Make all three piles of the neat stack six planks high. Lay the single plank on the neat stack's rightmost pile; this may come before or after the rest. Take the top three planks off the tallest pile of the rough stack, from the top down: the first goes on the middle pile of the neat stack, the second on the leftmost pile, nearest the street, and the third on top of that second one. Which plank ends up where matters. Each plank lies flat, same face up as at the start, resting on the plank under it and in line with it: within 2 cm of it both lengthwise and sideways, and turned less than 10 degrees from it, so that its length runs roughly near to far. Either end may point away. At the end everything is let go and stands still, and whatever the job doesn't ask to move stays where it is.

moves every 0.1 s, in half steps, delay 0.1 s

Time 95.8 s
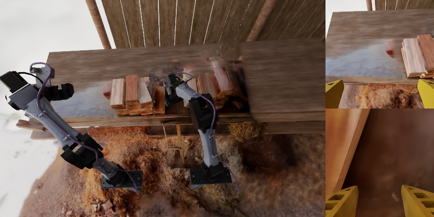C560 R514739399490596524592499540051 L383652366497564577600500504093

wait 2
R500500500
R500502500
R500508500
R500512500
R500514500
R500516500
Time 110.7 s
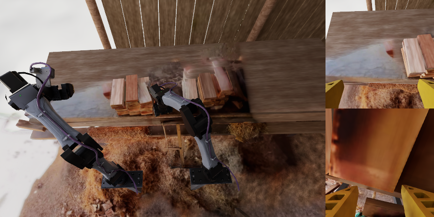C560 R497737379495599515596501528051 L383652366497564577600500504093

R502506527
R507520512494498497500
R508528502490496494500
R507532500490496494500
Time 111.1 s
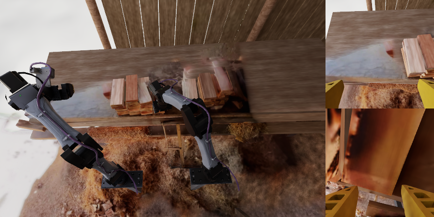C560 R497734382493598518596502527051 L383652366497564577600500504093

R507532500490496494500
R507532500490496494500
R507532500491498496500
R506528499493498495500
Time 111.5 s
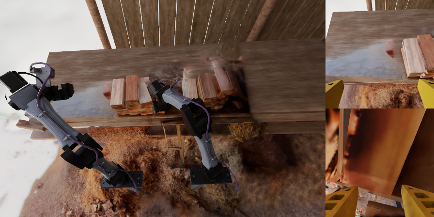C560 R497736383494598517596501528051 L383652366497564577600500504093

R504520495494498497500
R504518495494500497500
R504518495
R504518495
